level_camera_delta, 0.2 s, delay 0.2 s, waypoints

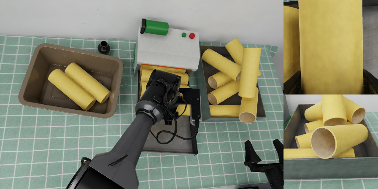R 499 587 60, -3 28 96, 100 -2 4, 100. L 201 610 179, 35 93 5, -3 7 -100, 53. Camera 733, 16 93 33, 99 -17 0

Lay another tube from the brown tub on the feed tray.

R500500500 L500519497500502502489
